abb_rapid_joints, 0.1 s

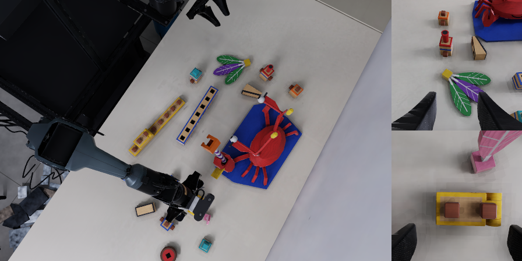R joints 14 122 -80 -2 36 12, 455 -226 49, 30 1 -95, 2 -100 0, 83. L joints -6 38 -26 -5 31 5, 232 279 203, 77 -7 -63, -10 -99 -1, 41. Camera 453 -195 964, -12 18 -98, 84 55 0
T_ROB_R: MoveAbsJ [13.5,121.7,-79.7,-1.7,36.2,11.6], vmax, fine, tool0;
T_ROB_R: g_MoveTo 82.7;
T_ROB_L: MoveAbsJ [-5.7,37.9,-25.7,-4.8,30.6,5.3], vmax, fine, tool0;
T_ROB_L: g_MoveTo 40.9;

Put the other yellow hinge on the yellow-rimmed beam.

T_ROB_R: MoveAbsJ [13.2,121.3,-80.3,-2.6,36.0,12.1], vmax, fine, tool0;
T_ROB_R: g_MoveTo 83.7;
T_ROB_L: g_MoveTo 42.1;
